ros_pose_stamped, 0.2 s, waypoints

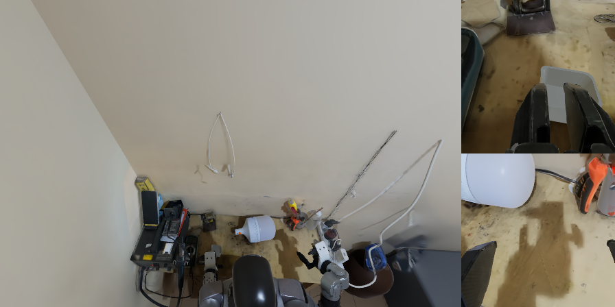R 170 -275 182, 73 33 -60, 36 -93 -7, 81. L 201 157 66, 88 0 -48, 0 -100 0, 12. Camera -97 63 1097, 69 -1 -72, -3 -100 -1
right_pose: {position: {x: 0.1702, y: -0.2747, z: 0.1823}, orientation: {x: -0.881, y: -0.151, z: -0.434, w: 0.113}}
right_gripper: {position: 0.0814}
left_pose: {position: {x: 0.2015, y: 0.1569, z: 0.0659}, orientation: {x: 0.860, y: -0.001, z: 0.510, w: 0.002}}
left_gripper: {position: 0.0121}

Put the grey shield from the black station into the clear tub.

right_pose: {position: {x: 0.1702, y: -0.2747, z: 0.1824}, orientation: {x: -0.881, y: -0.151, z: -0.434, w: 0.113}}
left_pose: {position: {x: 0.1787, y: 0.1538, z: 0.0947}, orientation: {x: 0.824, y: -0.031, z: 0.561, w: 0.071}}
left_gripper: {position: 0.0179}
